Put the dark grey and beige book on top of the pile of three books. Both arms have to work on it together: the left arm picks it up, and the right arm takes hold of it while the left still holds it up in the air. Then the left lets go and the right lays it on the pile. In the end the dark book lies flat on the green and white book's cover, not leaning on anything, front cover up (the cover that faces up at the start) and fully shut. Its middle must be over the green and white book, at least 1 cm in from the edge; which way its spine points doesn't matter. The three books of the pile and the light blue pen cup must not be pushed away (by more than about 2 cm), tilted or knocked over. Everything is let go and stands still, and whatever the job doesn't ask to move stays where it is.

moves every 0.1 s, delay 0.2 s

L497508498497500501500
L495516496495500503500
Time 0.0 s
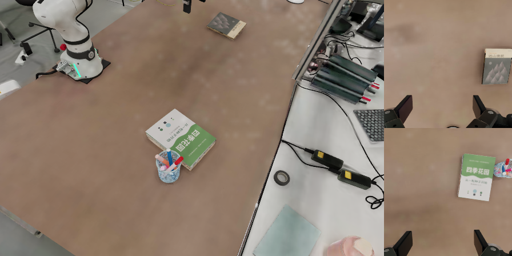C555 R509594428497600499448497414088e404549475 L618597648495600506445502417088e523549706

L487536492488500507500
L481552489482500510500
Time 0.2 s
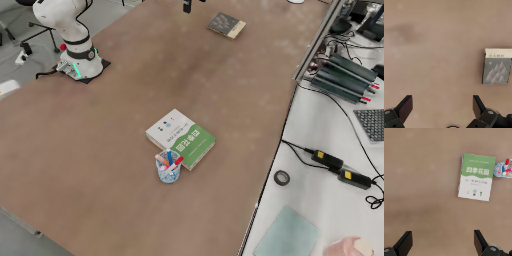C555 R509594428497600499448497414088e404549475 L618599647494600505445501417088e523549706

L474566488478499512495
L469573489475499513495
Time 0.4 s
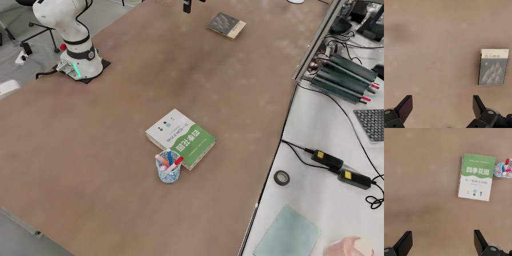C555 R509594428497600499448497414088e404549475 L617606644489599498445492417088e522548707

L465575489474499514494
L463575489473499514500
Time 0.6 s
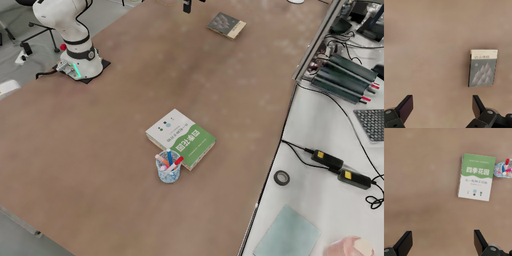C555 R509594428497600499448497414088e404549475 L614617642482597486447479418083e522548708

L463574488473499513500
L465573487473499513500
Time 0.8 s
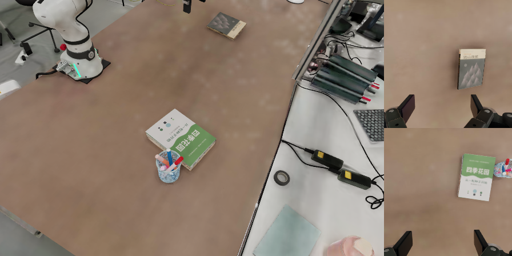C555 R509594428497600499448497414088e404549475 L610630640474593474450463422081e521548710

L467573486473498512500
L470574485473498512500
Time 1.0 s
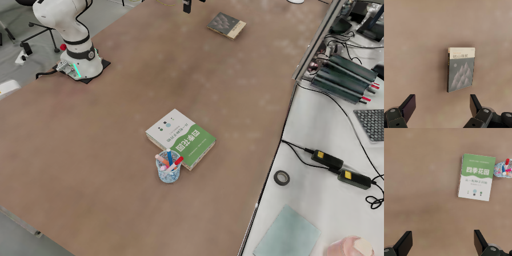C555 R509594428497600499448497414088e404549475 L604642637467586461454449427081e522548710

L473576484474498513493
L475577484474499513494
